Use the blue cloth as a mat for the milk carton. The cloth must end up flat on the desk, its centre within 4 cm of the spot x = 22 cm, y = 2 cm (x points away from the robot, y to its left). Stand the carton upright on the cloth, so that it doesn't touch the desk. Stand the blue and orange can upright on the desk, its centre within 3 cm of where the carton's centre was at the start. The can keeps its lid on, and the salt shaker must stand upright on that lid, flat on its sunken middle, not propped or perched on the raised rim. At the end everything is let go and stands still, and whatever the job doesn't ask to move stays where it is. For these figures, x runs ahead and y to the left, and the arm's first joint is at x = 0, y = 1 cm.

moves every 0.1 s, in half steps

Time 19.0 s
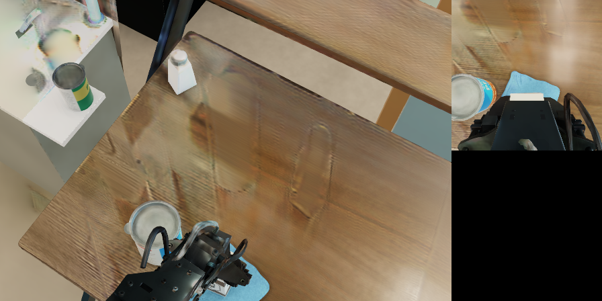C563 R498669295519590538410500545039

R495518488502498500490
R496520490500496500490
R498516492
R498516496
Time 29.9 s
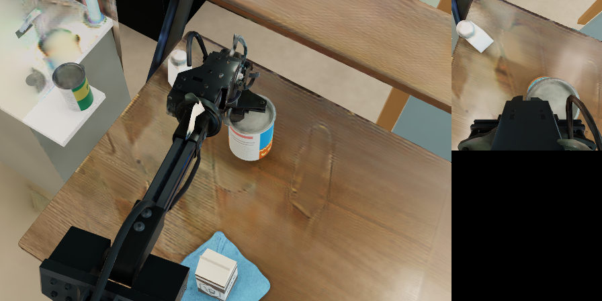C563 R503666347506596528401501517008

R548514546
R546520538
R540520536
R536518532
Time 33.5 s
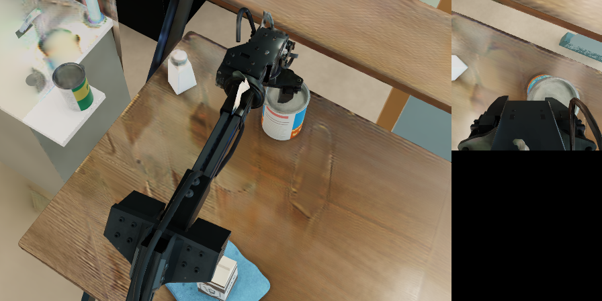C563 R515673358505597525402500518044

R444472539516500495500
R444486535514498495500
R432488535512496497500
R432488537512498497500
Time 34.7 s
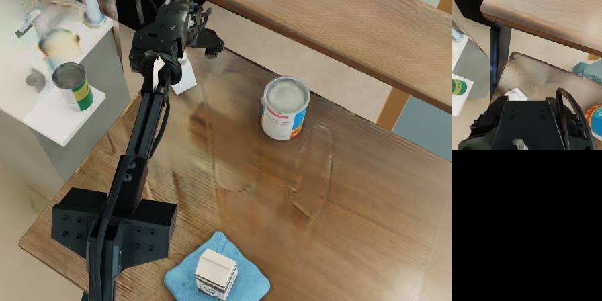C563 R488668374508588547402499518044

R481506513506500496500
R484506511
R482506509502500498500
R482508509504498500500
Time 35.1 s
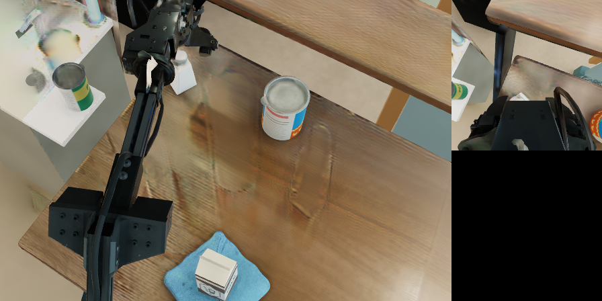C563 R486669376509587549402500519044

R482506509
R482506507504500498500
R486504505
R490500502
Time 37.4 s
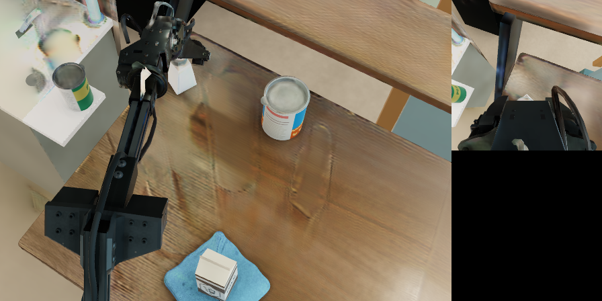C563 R484676377510585552402500518037

R498504500498500500460
R500504498498500500470
R498506498498500502475
R498506498498500502475
R498506498498500500475
R500496498
R498488498
R498476500
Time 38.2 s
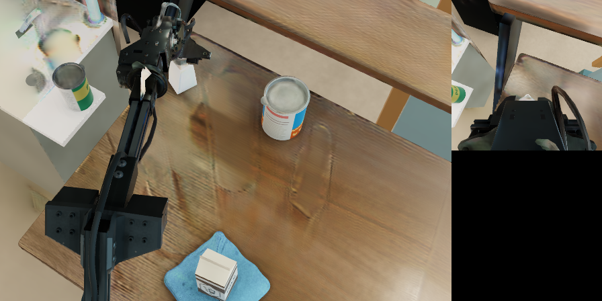C563 R484676377510585551402501518026

R498468500
R500464500
R500460504
R500472502
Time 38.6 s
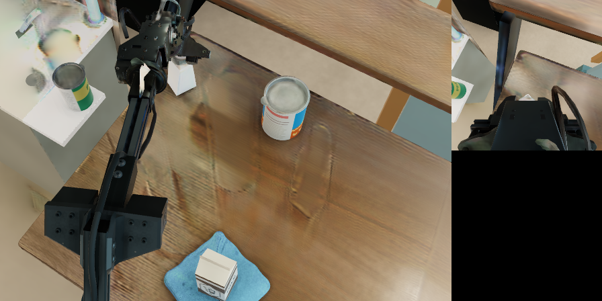C563 R484675376510587548402501519026

R500478504
R498482504
R498484502
R498486500
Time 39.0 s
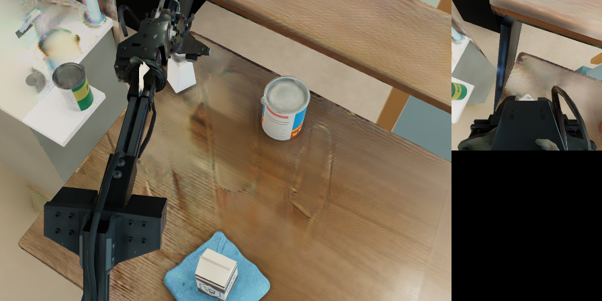C563 R484674376510587549402501519026

R500484502
R500488502
R500494500
hold
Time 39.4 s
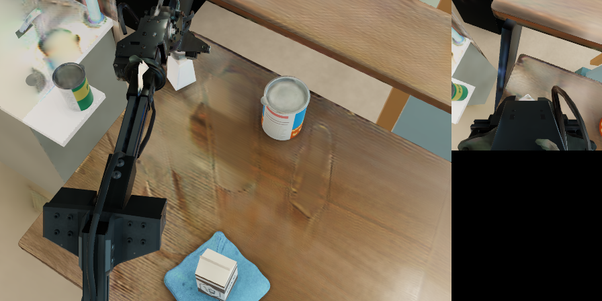C563 R484672376510586550402501519026

hold
hold
hold
R516482493500502500490
R531464487500504500490
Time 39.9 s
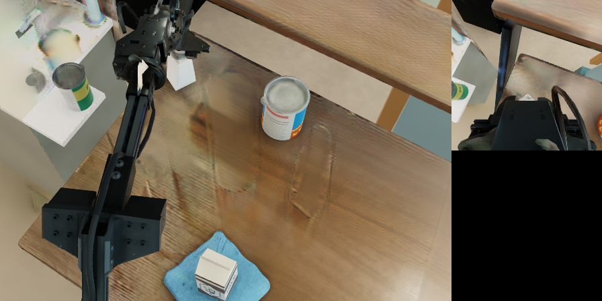C563 R484670376510586549402501519026

R555442479502508502490
R575432472502510502490
R587442470502512500490
R585456472502512500490
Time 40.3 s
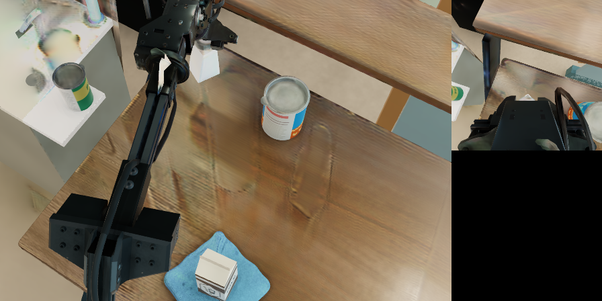C563 R495659371512586549403500524026

R571466473502510500490
R569470473502508500490
R571470471500508500490
R573474471500510500490
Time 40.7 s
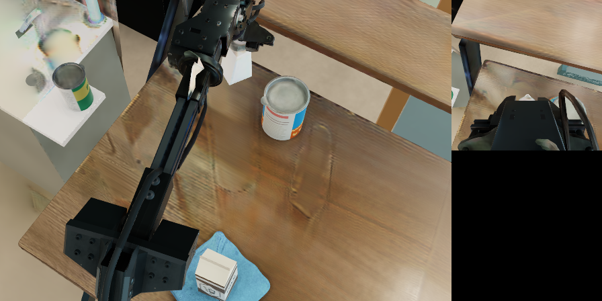C563 R507653366515586548404501528026

R569482473502510500490
R561488475502508500490
R551494480
R541496482500504502490
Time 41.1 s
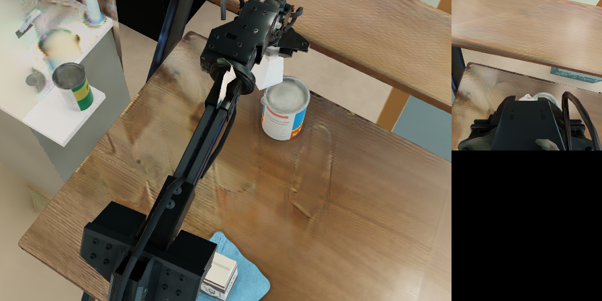C563 R517651362517586548405501532026

R533496486
R526508491500504500490
R520512493
R518514493
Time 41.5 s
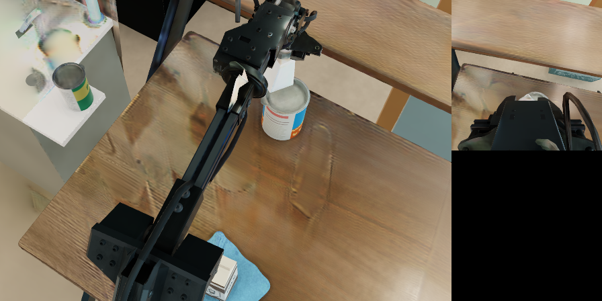C563 R520650361517586548406500533026

R520514493
R522518493500504500490
R520518493
R516514493
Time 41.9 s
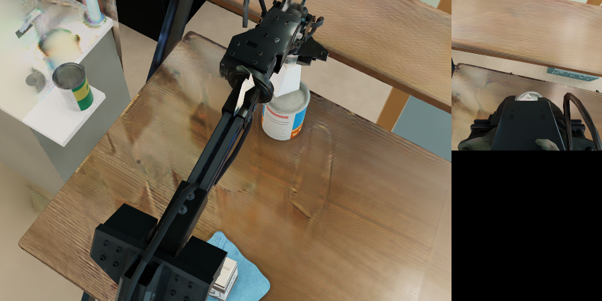C563 R522652360518586548406501534026

R510512496
R510510498
R508506498
R508506500
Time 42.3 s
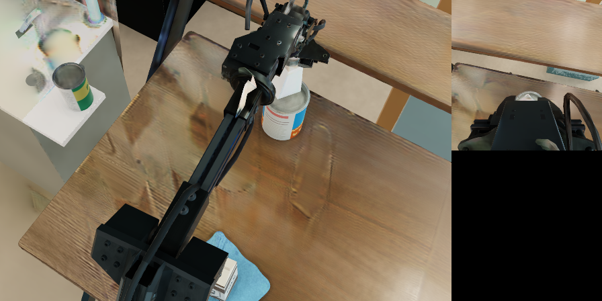C563 R523653359518586548406501535026

R508506498
R504504500
hold
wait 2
R500512498
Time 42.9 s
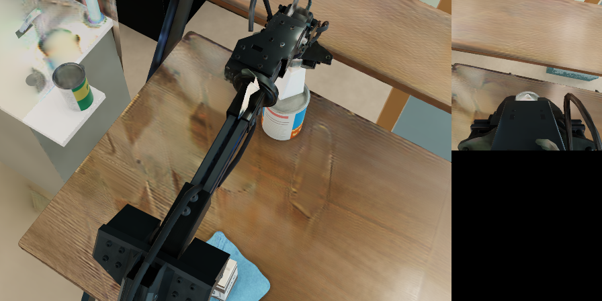C563 R524653359518586548406501535026

R502520496
R502522496
R502516496
R500510498
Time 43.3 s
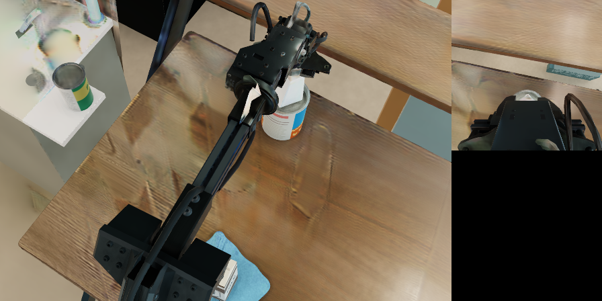C563 R524657359518586548406501535026

R500510498
R500510500
R500510498
R500508498
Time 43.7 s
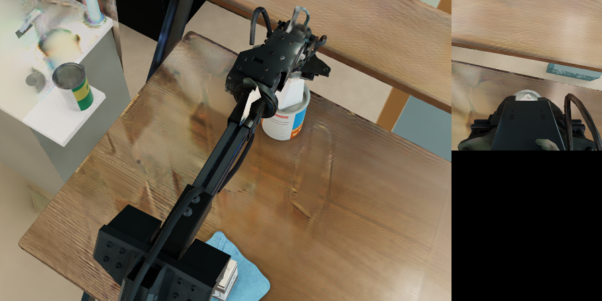C563 R524659359518586548406501535026

R498508500
R502506500
R500504498
hold
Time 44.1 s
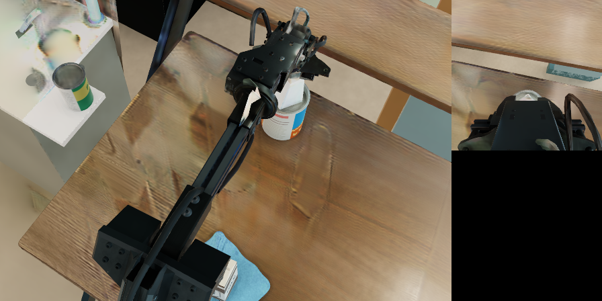C563 R524659359519585549406501535026

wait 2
R500504498
hold
R500502500500500502517
R502500500500500500517
R500500500500500500514
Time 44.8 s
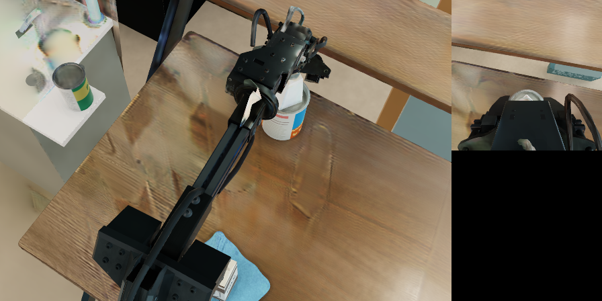C563 R524659359518585549406500535041

hold
hold
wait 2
R500482500500500500507
R500462500500500500507
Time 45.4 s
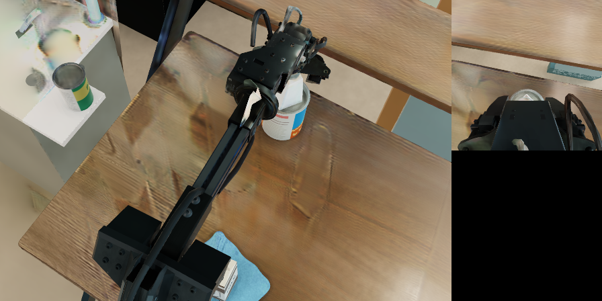C563 R524659359518586548406500535044

R493450486
R487442475
R485456473
R487472479
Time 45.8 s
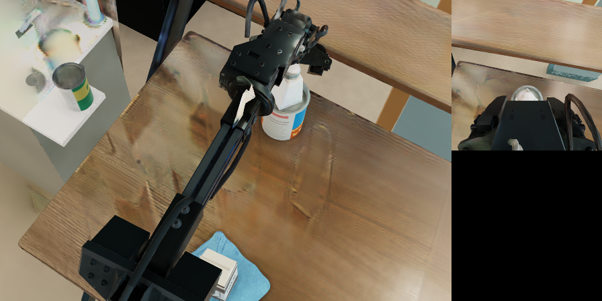C563 R522649355518585550406500534048

R491490484
R491494486
R491490486
R491488486
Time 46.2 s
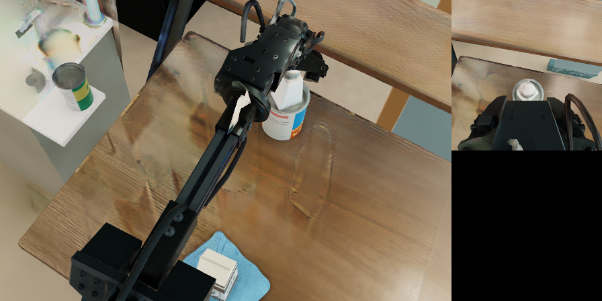C563 R521649353518586548406500534048

R493492488
R496492494
R498494498
R498496498
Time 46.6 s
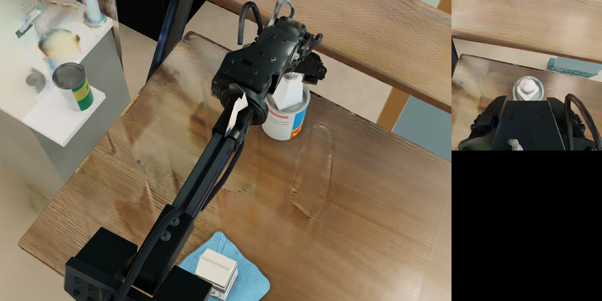C563 R520648351517586548406500534048

R498496498
hold
hold
hold
hold
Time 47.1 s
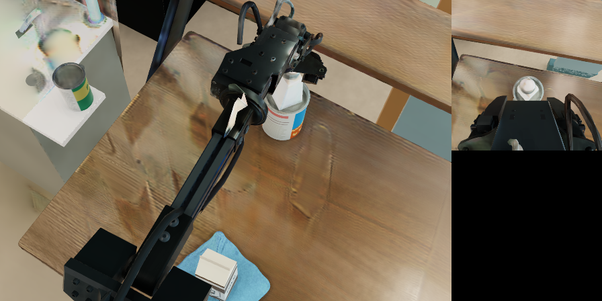C563 R520648351518586548406500534048

hold
hold
hold
hold
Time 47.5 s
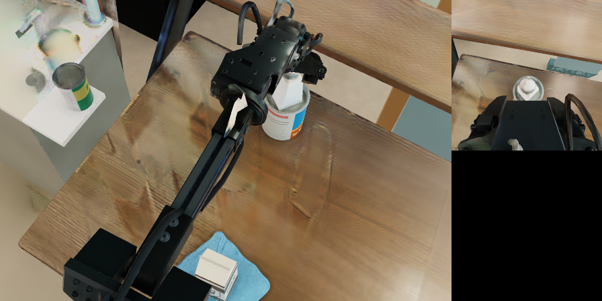C563 R520648351518586548406500534048

hold
hold
hold
hold
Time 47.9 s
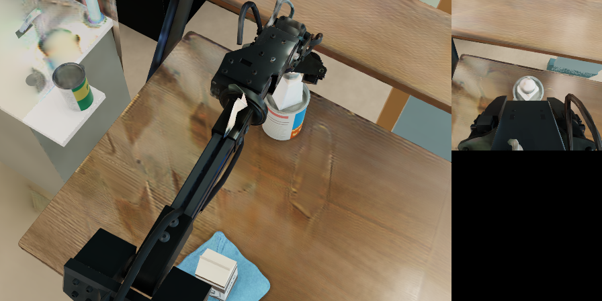C563 R520648351518586548406500534048

hold
hold
hold
hold
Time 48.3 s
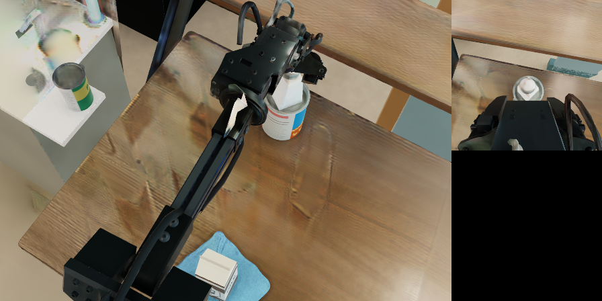C563 R520648351518586548406500534048

done
